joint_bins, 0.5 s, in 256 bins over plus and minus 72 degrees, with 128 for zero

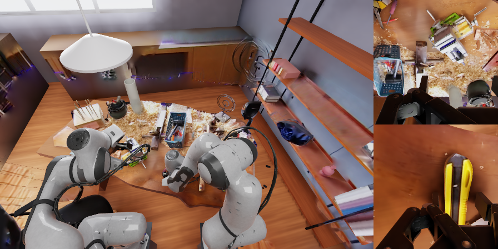R joints 9 18 24 -149 -27 165 58, 331 31 13, 0 2 -100, 2 100 2, 57. L joints 4 -63 6 -162 3 126 5, 343 290 397, 47 0 -88, -1 100 0, 89. Camera -96 -28 1114, 64 -2 -76, 1 -100 3

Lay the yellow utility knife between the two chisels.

128 129 128 128 127 128 128 164 128 128 128 128 128 128 128 255
